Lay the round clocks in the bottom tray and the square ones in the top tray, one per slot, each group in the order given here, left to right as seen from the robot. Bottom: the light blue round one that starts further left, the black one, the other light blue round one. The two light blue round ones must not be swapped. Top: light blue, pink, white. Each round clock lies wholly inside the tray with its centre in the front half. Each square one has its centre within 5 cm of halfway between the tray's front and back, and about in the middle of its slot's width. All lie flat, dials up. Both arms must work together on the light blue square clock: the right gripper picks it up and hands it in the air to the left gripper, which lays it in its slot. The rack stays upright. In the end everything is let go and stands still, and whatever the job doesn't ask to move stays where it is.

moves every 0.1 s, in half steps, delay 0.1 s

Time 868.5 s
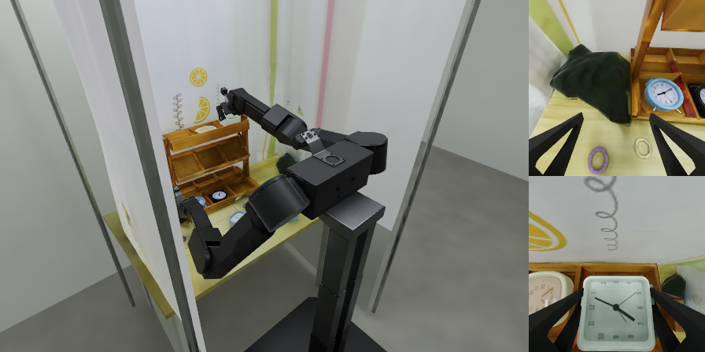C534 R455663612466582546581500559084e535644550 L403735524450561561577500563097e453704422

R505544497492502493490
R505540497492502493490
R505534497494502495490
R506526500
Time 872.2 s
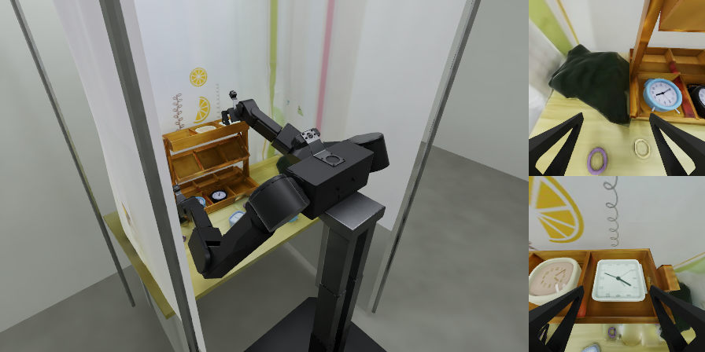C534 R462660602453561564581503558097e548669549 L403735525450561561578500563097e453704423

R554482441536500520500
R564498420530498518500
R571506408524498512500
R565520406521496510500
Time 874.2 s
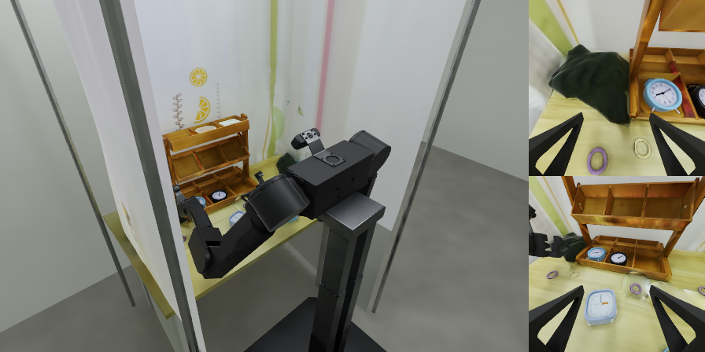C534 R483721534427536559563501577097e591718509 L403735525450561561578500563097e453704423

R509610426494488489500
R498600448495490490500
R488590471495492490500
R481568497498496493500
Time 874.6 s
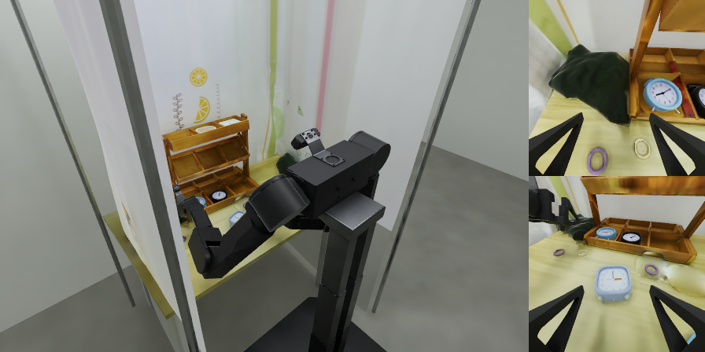C534 R483739523425540552558502582097e593720502 L403735525450561561578500563097e453704423

R478550510
R484524513
R492508509
R499502504
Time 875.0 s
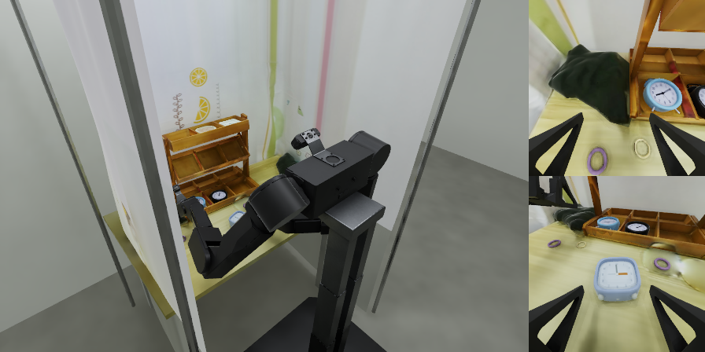C534 R479747523425542551557501582097e590720502 L403735525450561561578500563097e454704423

R500502503
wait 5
Le523516510
Le548532518
L506506502502496494500e564542526
L514518499501498493500e554532520
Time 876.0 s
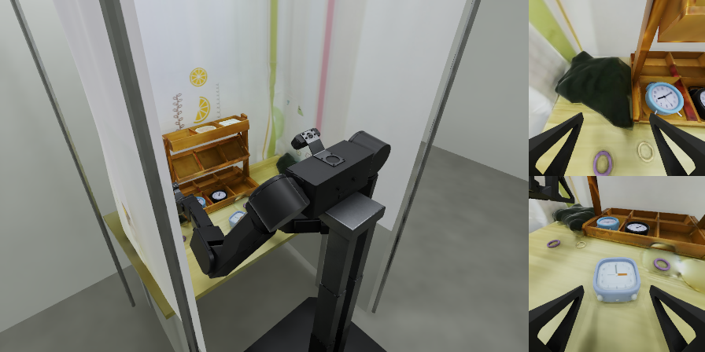C534 R479747524425542551557501582097e590720502 L401732525448559562578503562097e457706424

L507518495501496493500
L499516492
L499516492
L499516492
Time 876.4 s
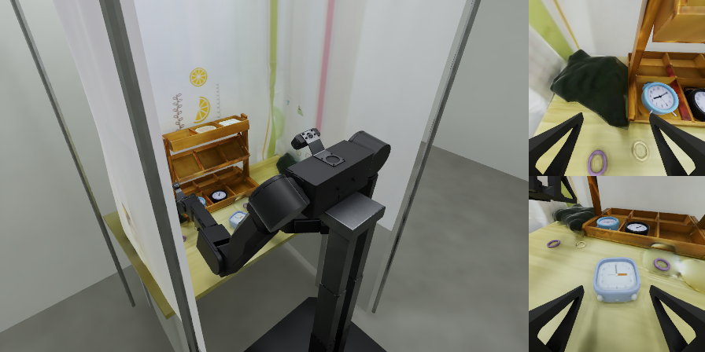C534 R479747524425542551557501582097e590720502 L403732526449560562578501562097e463709427

L499514492
L501514493
L503510497
L503508497
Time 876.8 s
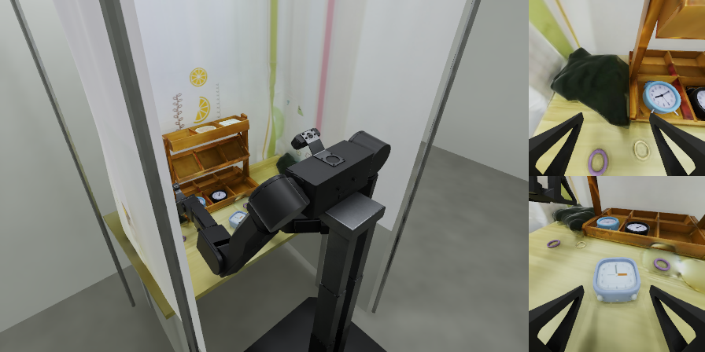C534 R479747524425542551557501582097e590720502 L403733525449560562578501563097e463709427

L503506497
L503506497
L501506498
L501506498
L501506498
L501506498
L501506498
L501504498
L503504500
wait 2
R493510505500498500500
R488518508502496501500
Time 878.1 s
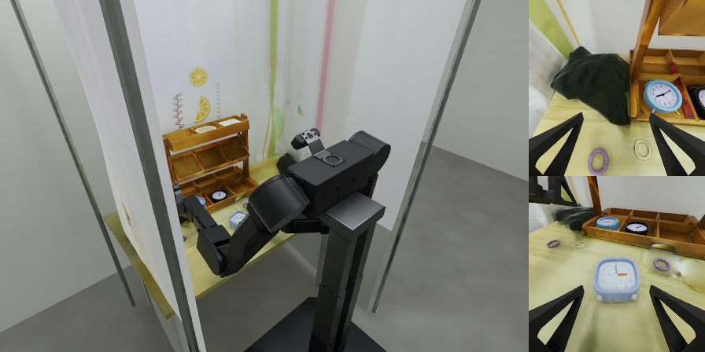C534 R479747524425542551556501583097e590720502 L402734525449561561578501563097e463709427

R485526514
R485530514
R482528511
R478526507
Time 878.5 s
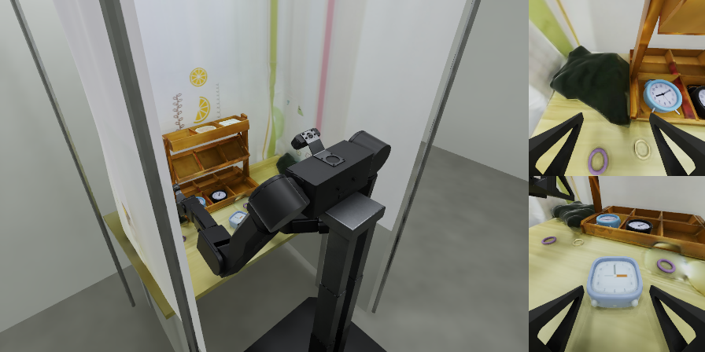C534 R477752526424541550555499584097e588720503 L403734525450561561578501563097e463710427

R478524507
R479524509
R488514505
R494506500
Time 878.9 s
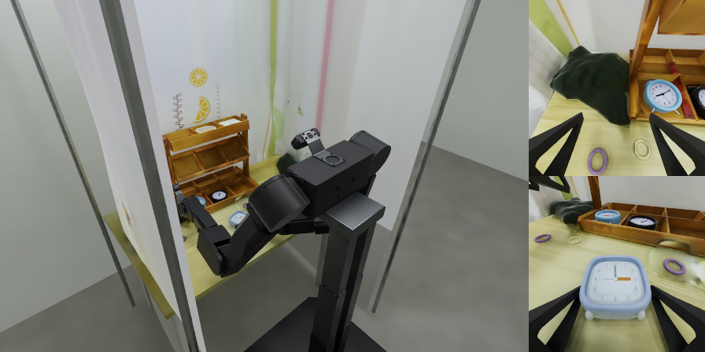C534 R473756528424542550555499584097e584720504 L403734525450561561578501563097e463710427

R495500496497500500473
R495500496497500500473
R497498497499500502481
R497498497499500502481
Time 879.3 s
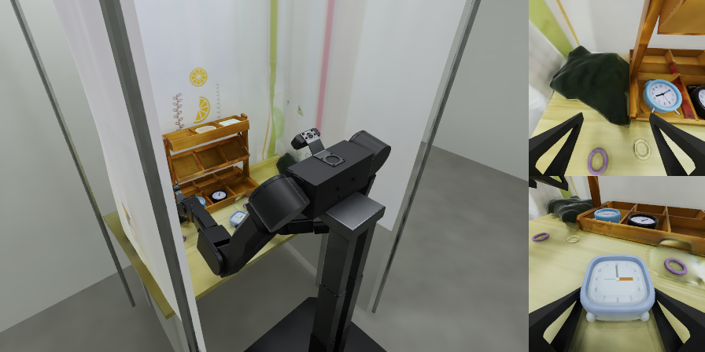C534 R473756528424542550555499584090e583720504 L403734525450561561578501563097e463710427

R497500497497500500481
R497500497
R497498497
hold
hold
R498500496
R498498496
hold
hold
hold
R498498496
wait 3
R497480497
R497458497
R496424499 L510492501500508500500
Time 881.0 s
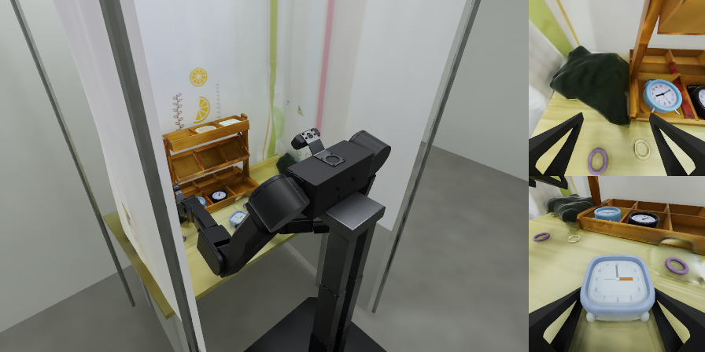C534 R473756528425544549555500584090e583720504 L403734525450561561578501563097e463710427

R497396503506496505490 L520484501498516499500
R499398510506486508490 L531468501498526499500
R503412524509476508490 L534446503500534503500
R512434535507470504490 L537436506500538506500
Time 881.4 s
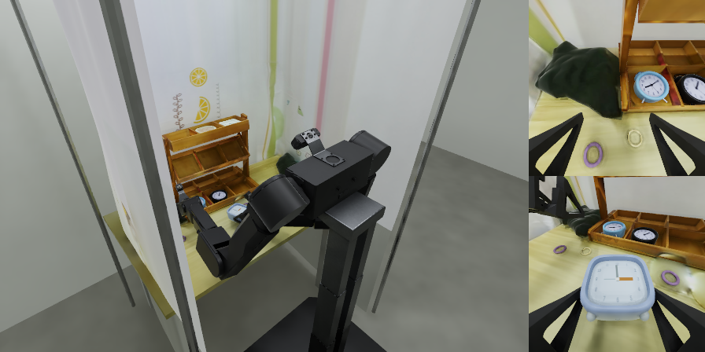C534 R472743526423545545552503585090e584719506 L408735525459565564584499555097e463710425

R515444534507466504490 L546440508500540506500
R515446534507466504490 L546440508500540506500
R514446539509466502490 L543438508499540504500
R514446541510468504490 L542436510500540506500
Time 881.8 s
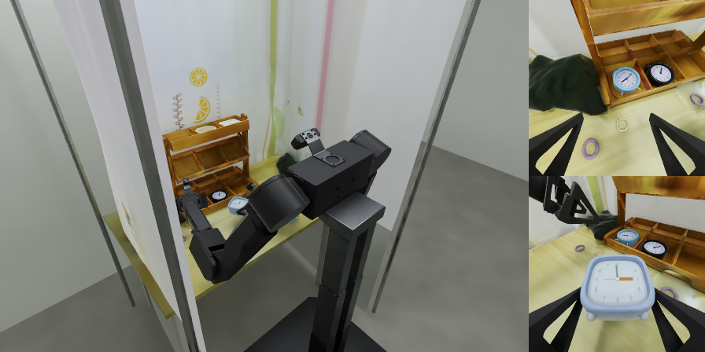C534 R473733528413544521525504597090e592711522 L419727525481567572596498527097e457707420

R516448543507468504490 L539426516502540507500
R516452540506468502490 L541426514502540507500
R515454544509468502490 L541430514502540507500
R515460547507468501490 L542434512502540507500
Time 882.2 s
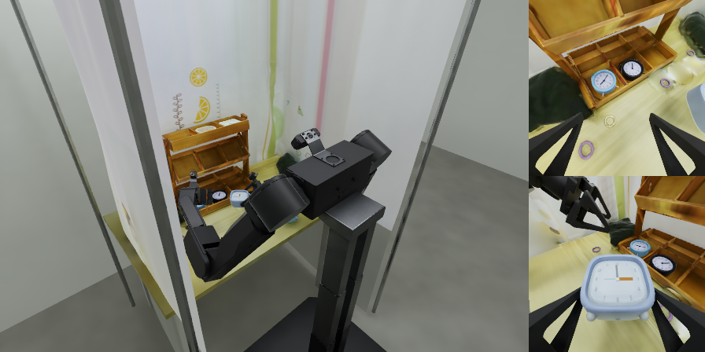C534 R475723530409541497498504600090e596701535 L429719526503568573600497500097e452703419

R518470553507470498490 L541436511502540507500
R517474551507472498490 L539438510501538508500
R518474547505470497490 L540442508501538508500
R516474546505470497490 L540444508502540507500
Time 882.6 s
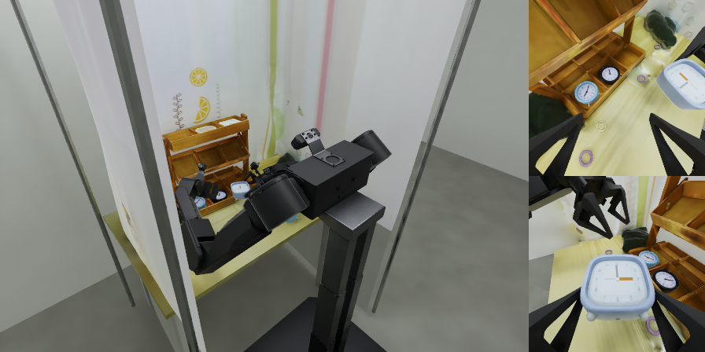C534 R476715534412540473472502596090e595690546 L440710527522568570596498472097e447697422

R517474551505472497490 L539450507500538506500
R517476551504474495490 L534454506499536504500
R515478550504474495490 L537456506499538504500
R510484546503482497490 L536456507500538506500e454430529
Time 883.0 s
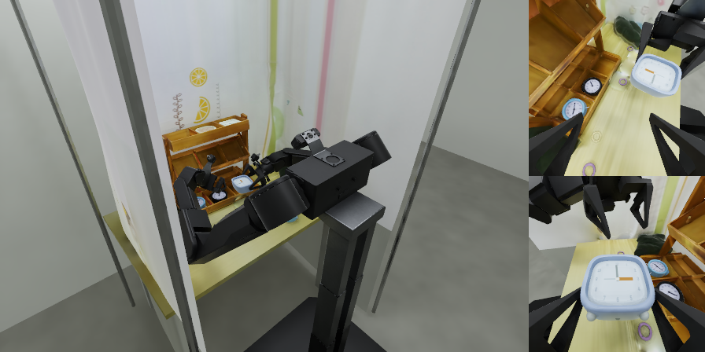C534 R479708537422540452448501585090e591680553 L450701528541568561584499446097e441690427

R506490539503492497490 L538454509500538506500e451420532
R504500522 L531458501496536510500
R502504510 L530462502498534506500
R502502507 L533482510499526504500
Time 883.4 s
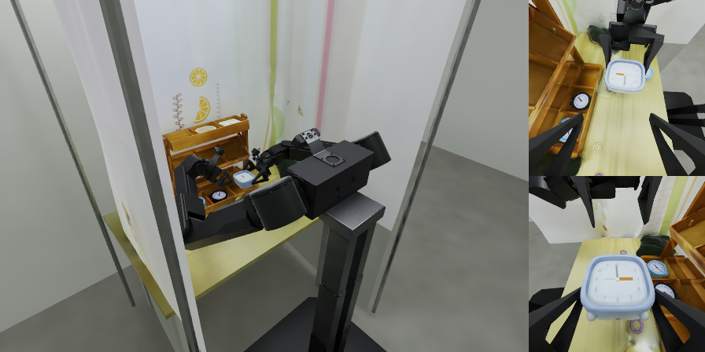C534 R480705542426542447442500581090e588674556 L458694528553568550569500427097e435680433

R500502506 L534500522499516504500e487456534
R502502507 L540514524500510503500e495472527
R502502507 L524524518498504509500
R500502506 L512510513
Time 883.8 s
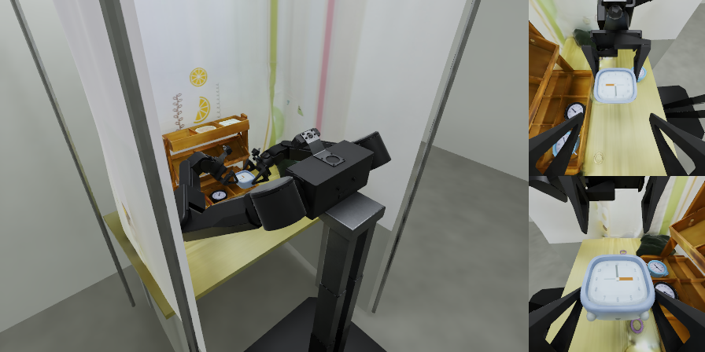C534 R480706542426542447442500581090e588674556 L466694531558569543559501419097e434674439

R500502506 L510500506
R500502506
R500502506
R500502506
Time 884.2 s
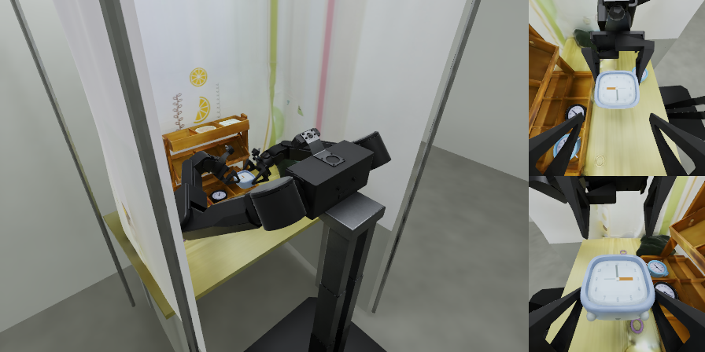C534 R480706542426542447442500581090e588674556 L467695533558570543558501419097e435674440

R500500506
R500500506
R502500504
R502502504
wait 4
L506508508
L517514517498500499500
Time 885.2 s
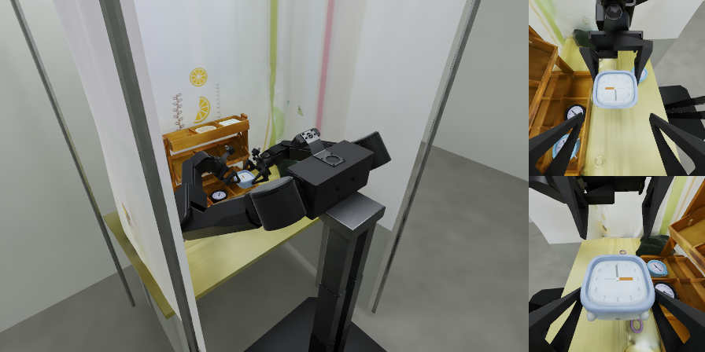C534 R480706543426542447442501582090e587674556 L468695533558570542558501419097e435674440

L521520521
L530520523
L528524519
L527530515
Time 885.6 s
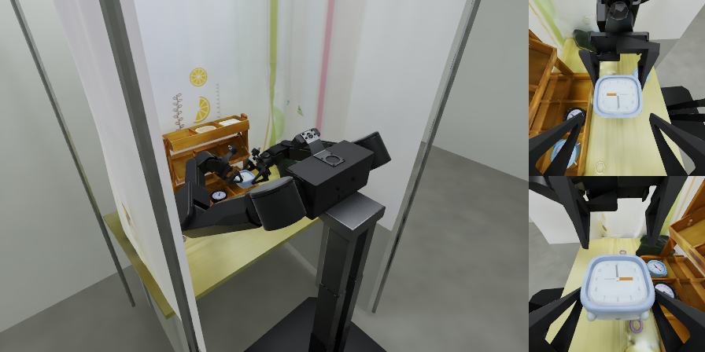C534 R480706543426542447442501582090e587674556 L470697536558570542558501419097e437675444

L525528514
L525526514
L524522515
L524522515
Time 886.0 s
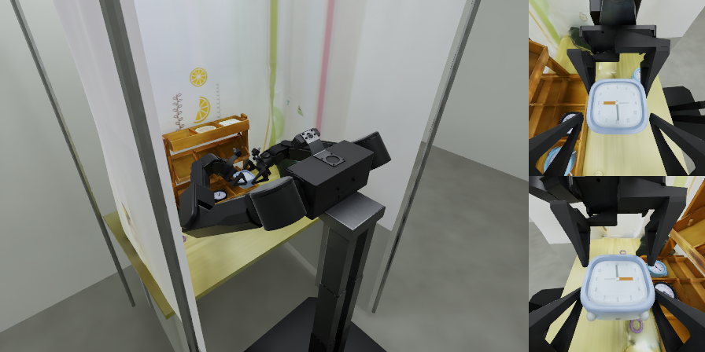C534 R480706543426542447442501582090e587674556 L474701539558570542558501418097e440678446

L515514510
L506506505
L500500503501498498473
L500500503500498500473
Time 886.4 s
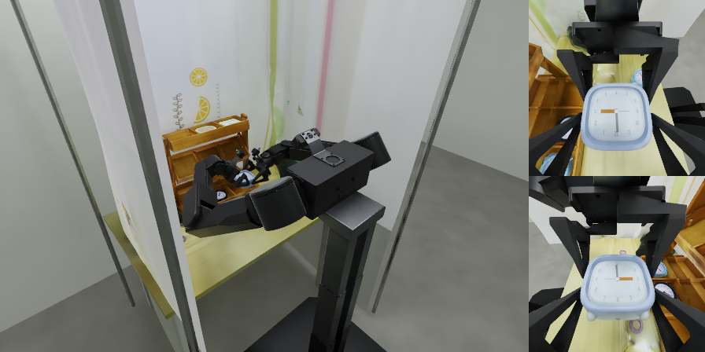C534 R480706543426542447442501582090e587674556 L477704540558570541558500418093e442679448

L502500501500498500481
L502498501501498498481
L502498501501498498481
hold
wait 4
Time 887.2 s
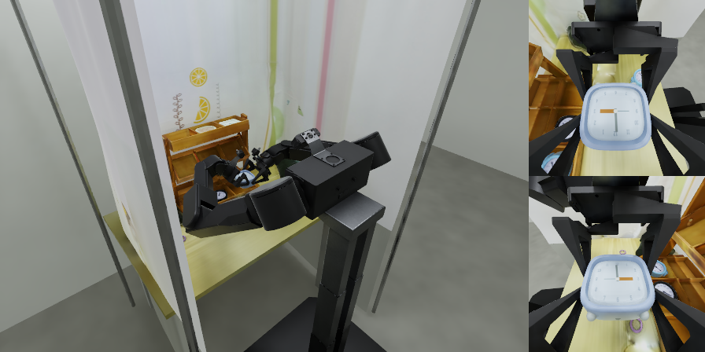C534 R480706543426542447442501582090e587674556 L477704540558570541558500418089e442680448

hold
hold
hold
hold
R500500500500500500514
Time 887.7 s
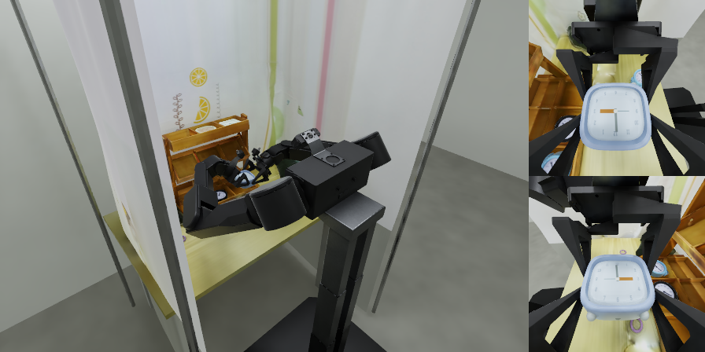C534 R480706543426542447442501581090e587674556 L477704540558570542558500419089e442680448

R500502500500500500511
R500500500500500500510
R500498500 L504502498
R513498509 L503502500
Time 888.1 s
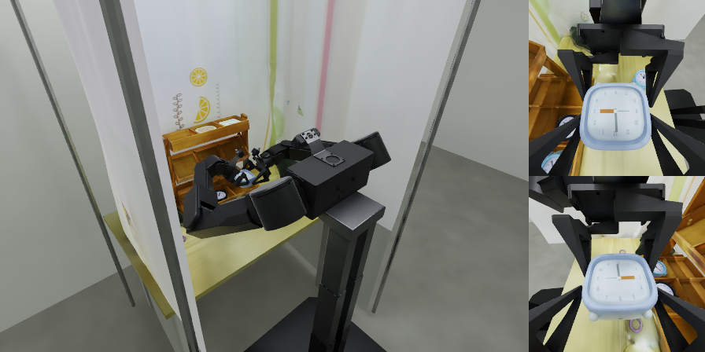C534 R480706543426542447442500582099e588674556 L477704541558570543560500420089e442680448

R527496518
R548496536
R563496552
R556498548 L485488490
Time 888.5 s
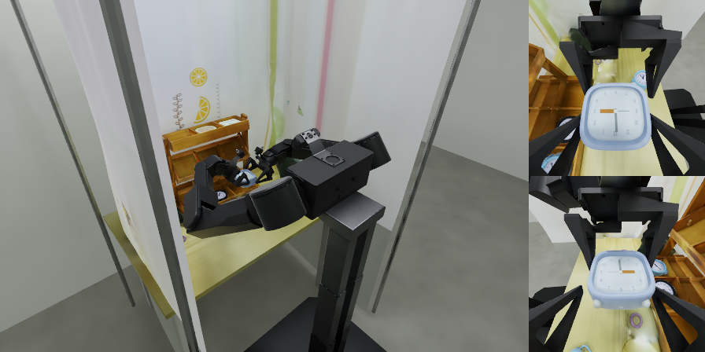C534 R484705544427541446441500581100e590673557 L477704541558569542559500419089e442680448

R540502542 L472472481
R520502523 L464462480504490498490
R511504515 L462454486508482497490
R506502511 L476450488516478490490
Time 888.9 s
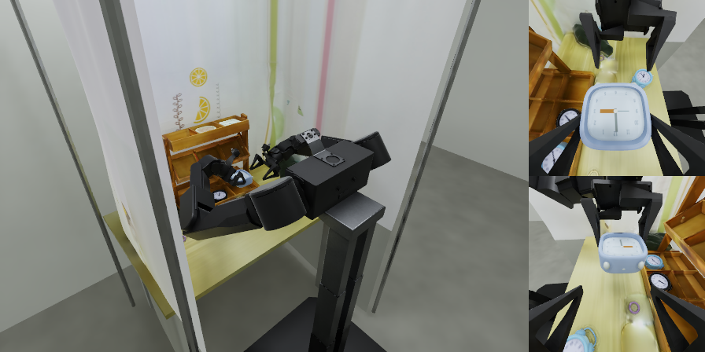C534 R491704550427541446441500581100e596671557 L472701539557569545564498423089e440680444

R506502511 L484458488516472487490
R506502511 L483470483515472489490
R506502511 L483462483519472490490
R506502511 L481454486521472491490
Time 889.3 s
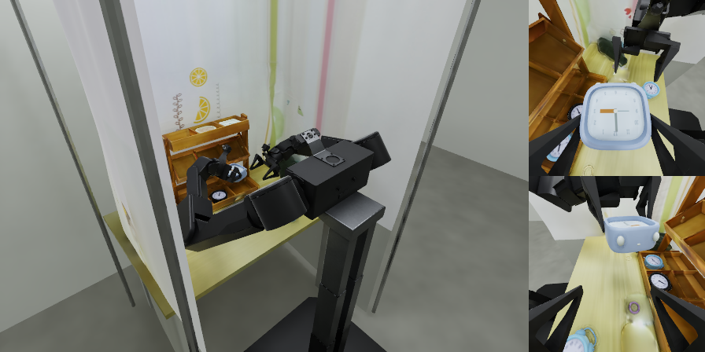C534 R491704550427541446441500581100e596670557 L466694538550559563579498439089e440685435

R505502510 L483456483519472493490
R503502505 L482460484518470494490
L485458484520472496490
L483456483518472497490
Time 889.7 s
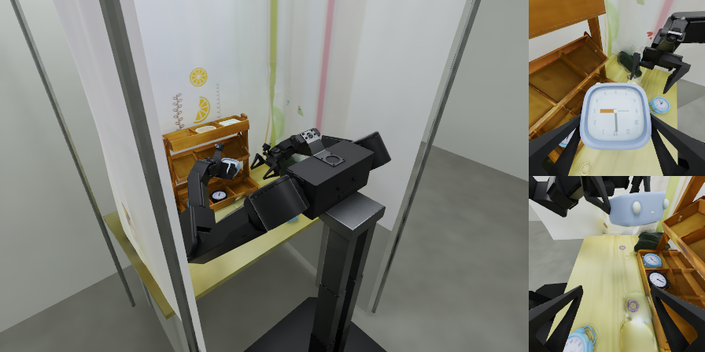C534 R492704551426542447442500581100e596670557 L460687537536549579591498460089e443692427

L482454484517470499490
L483452486517470499490
L488450487517470499490
L492450491516470500490
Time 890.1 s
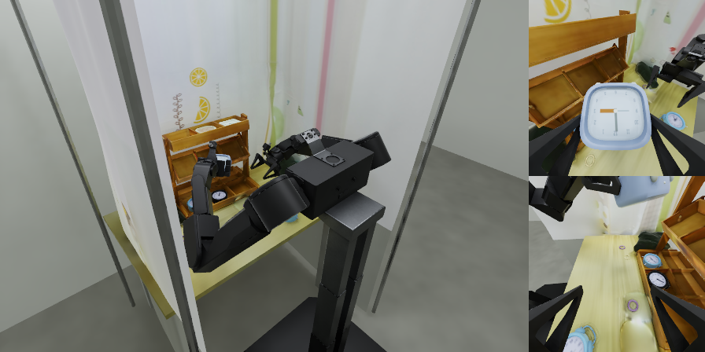C534 R492704551426542447442500581100e596670557 L452681535514542590599500485089e447698423

L494450489516472500490
L491450489514470502490
L488452487511468502490
L494450489511470502490
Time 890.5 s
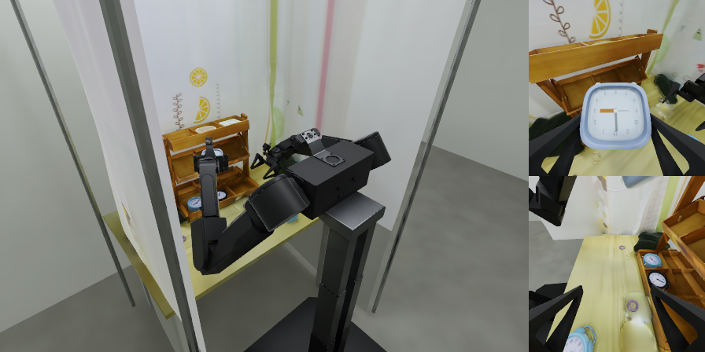C534 R492704551426542447442500581100e596670557 L446674534493536593600501508089e451702424

L491448489511470502490
L488450490510470501490
L487450491509470502490
L480442501506470502490
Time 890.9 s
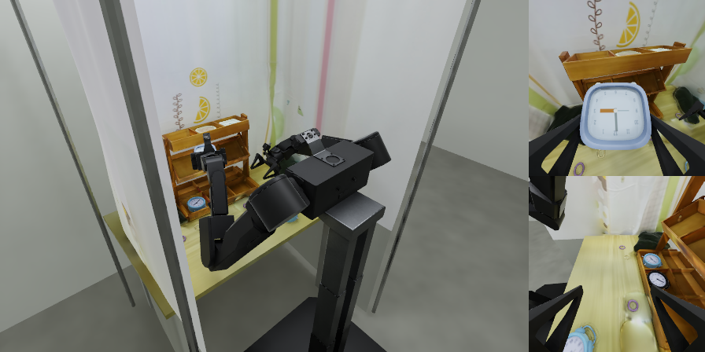C534 R492704551426542447442500581100e596670557 L440667531465532588593501536089e456704431

L475430513506470502490
L462416544502478501490
L456430573494488498490
L443440588490494494490
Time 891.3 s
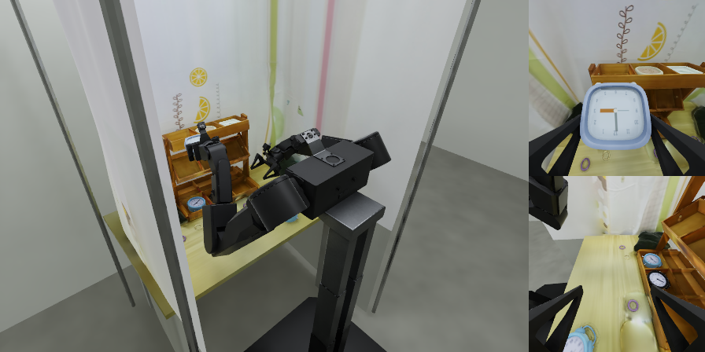C534 R492704551426542447442500581100e596670557 L432656534448532579584500555089e456698443

L443450591487498491490
L443468591484500491490
L438480587484500488490
L439498582484500488490
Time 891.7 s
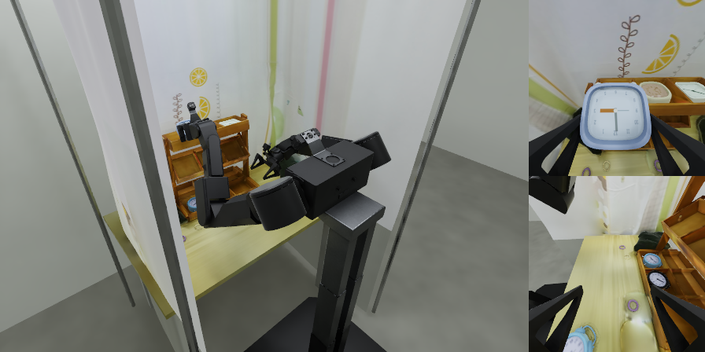C534 R492704551426542447442500581100e596670557 L421647550449541575583501556089e450682458

L441508578484498488490
L450520570482498487490
L455524567482500487490
L469528545485500490490
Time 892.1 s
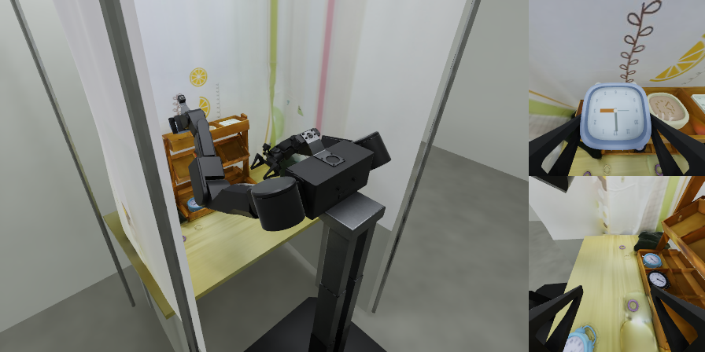C534 R492704551426542447442500581100e596670557 L411649565451552570582501557089e448668467

L479532527487498491490
L492522512492500493490
L501504508e495484503
L503482505
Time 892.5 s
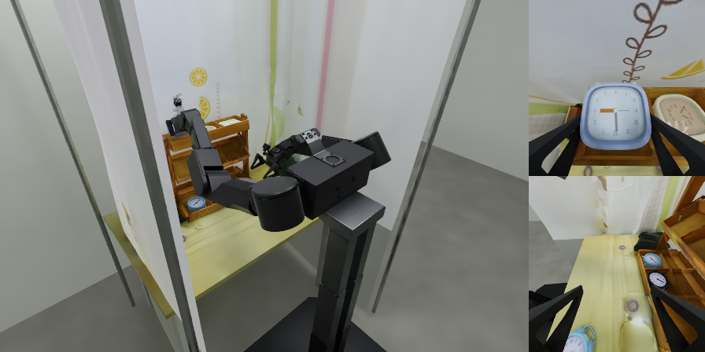C534 R492704551426542447442500581100e596670557 L407657569455561565582500557089e448662470

L500476503
L499480502
L499482502
L499482502
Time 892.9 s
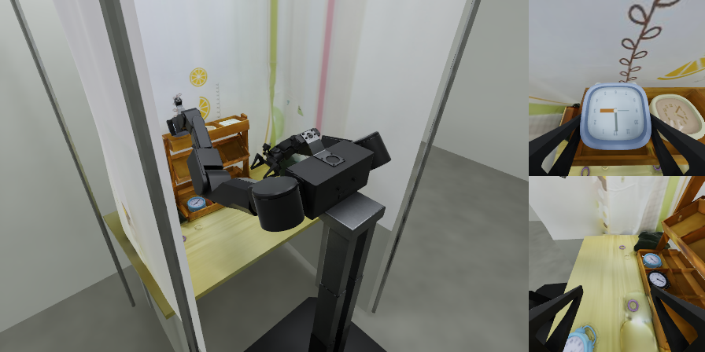C534 R492704551426542447442500581100e596670557 L408656570455561566582499557089e448661471

L499482502
L497484500
L497490500
hold
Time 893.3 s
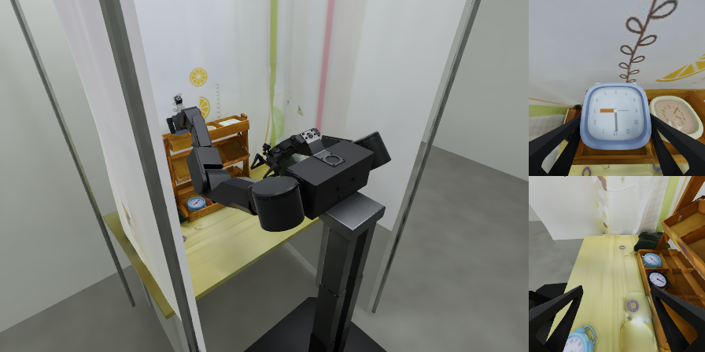C534 R492704551426542447442500581100e596670557 L408654570455560566582500557089e448660471

hold
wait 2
L500504500497500497490
L498508499494500495490
L497508500490500494490
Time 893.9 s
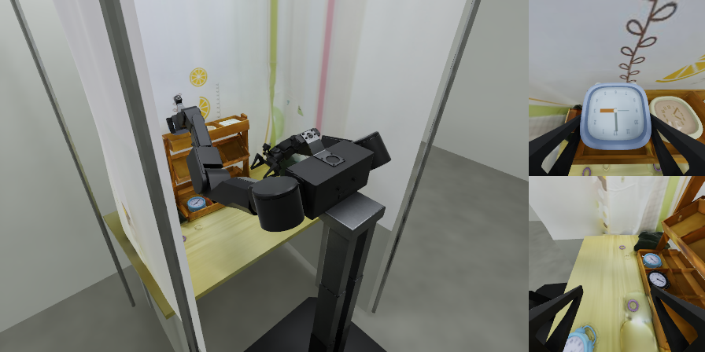C534 R492704551426542447442500581100e596670557 L407654570455561565582500557089e448659471

L499510502490500494490
L500510503491500492490
L502514504491500492490
L502516504491500492490
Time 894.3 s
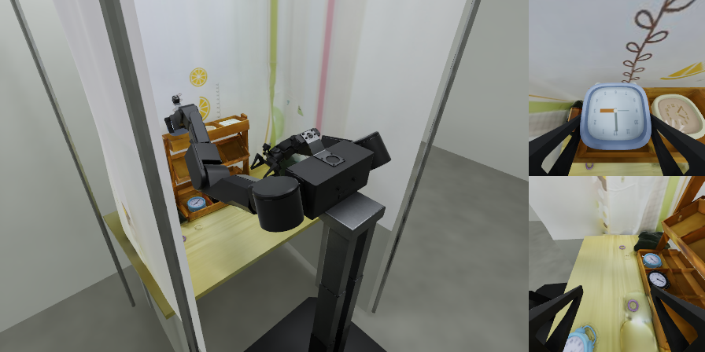C534 R492704551426542447442500581100e596670557 L406655569457567561582500557089e447655472

L506514505491502492490
L511518509489502491490e501472508
L508524509489500491490e502470510
L499530504487500497490
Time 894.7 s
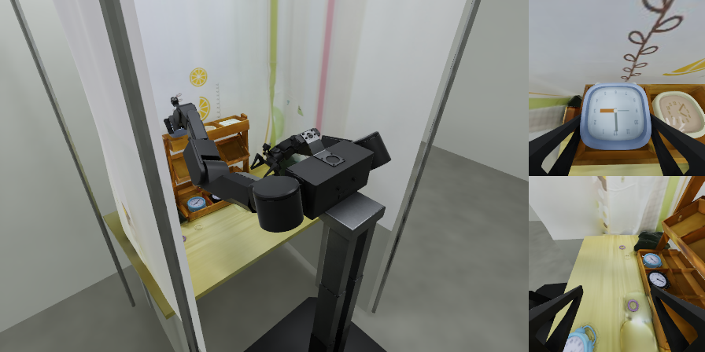C534 R492704551426542447442500581100e596670557 L406657570462572558582498557089e447652472

L500538503490500494490
L507540504491500495490
L515536505494502495490
L516534506494502495490
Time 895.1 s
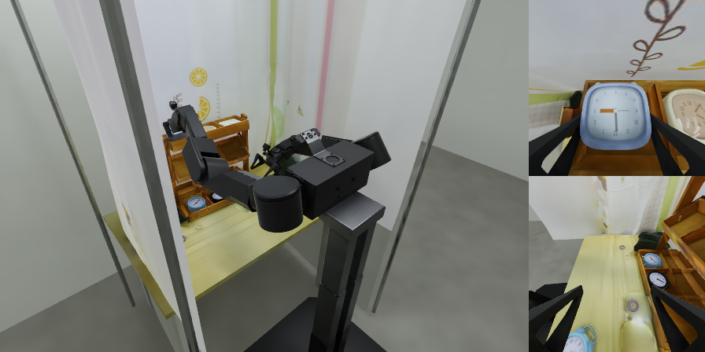C534 R492704551426542447442500581100e596670557 L404662569463577552582500558089e447649473

L515540505494502495490
L513536503494502495490
L513526503
L512522505
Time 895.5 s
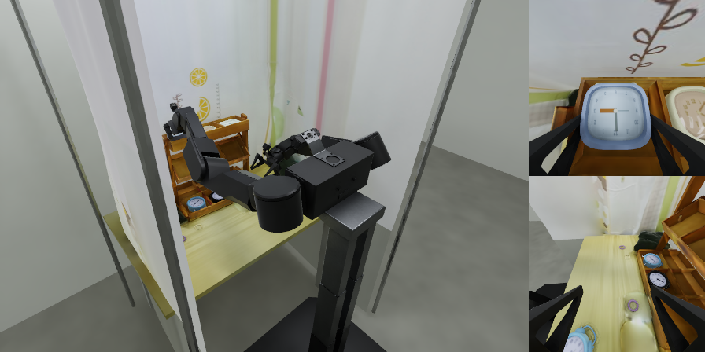C534 R492704551426542447442500581100e596670557 L405665569464578551582500558089e447649473

L513518506
L513518506
L513516506
L513516506
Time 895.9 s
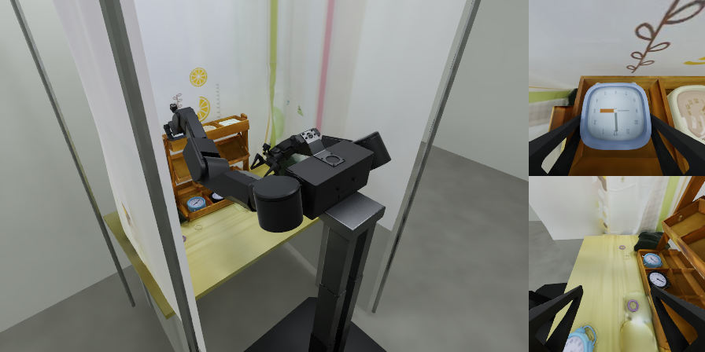C534 R492704551426542447442500581100e596670557 L405666569464579551582500558089e447649474

L512514505
L507510501
L501508498
L500508497
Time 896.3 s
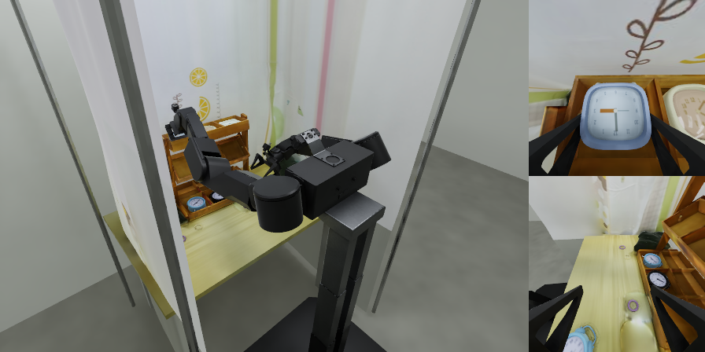C534 R492704551426542447442500581100e596670557 L406666570465579551582500557089e448649474

L500508497
L500508497
L500508497
L500508497
L500508497
L498506499
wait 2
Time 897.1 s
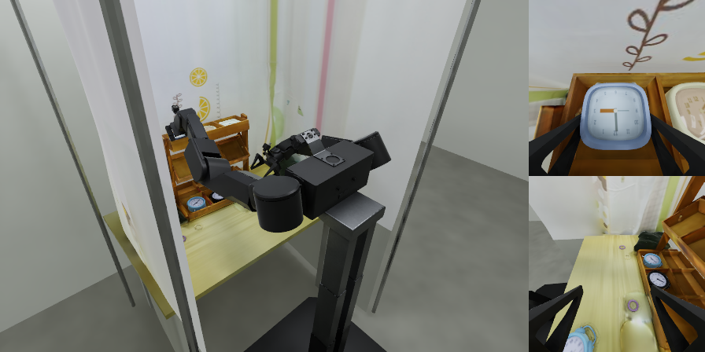C534 R492704551426542447442500581100e596671557 L406667570465579550582500557089e448649474

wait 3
Re498528487
Re494554474
R491498495e483572464
R480494483493498508500e470574461
